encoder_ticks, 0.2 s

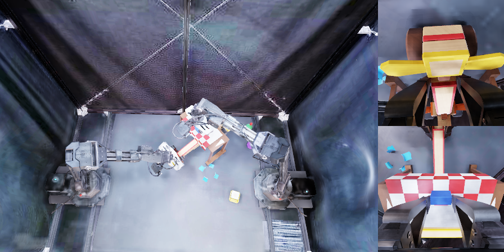R joints -31 22 -31 1 98 -69, 234 -67 224, 0 1 -100, 78 63 0, 31. L joints 14 14 22 28 29 132, 157 18 59, 32 -38 -87, 77 64 1, 31. Camera -228 6 1245, 42 -3 -91, 1 -100 3
1695,2303,1701,2056,3160,1263,31,2203,2209,2298,2362,2379,3550,31

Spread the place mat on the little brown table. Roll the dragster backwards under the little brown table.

1687,2297,1724,2060,3144,1255,18,2203,2209,2298,2362,2379,3550,18
